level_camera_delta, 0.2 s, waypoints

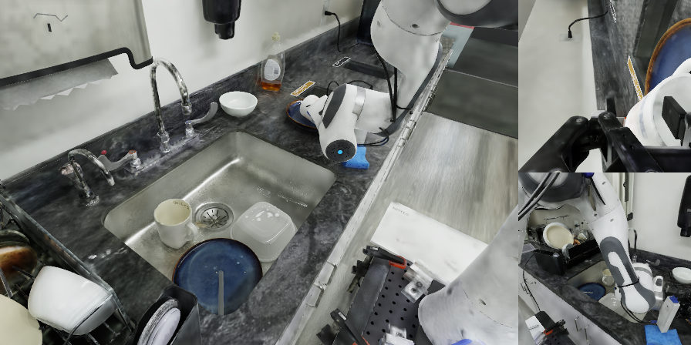R 263 435 882, 13 13 98, -1 99 -13, 48. Camera 531, 4 65 76, 100 -6 0

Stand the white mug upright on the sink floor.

R497500501500499501459
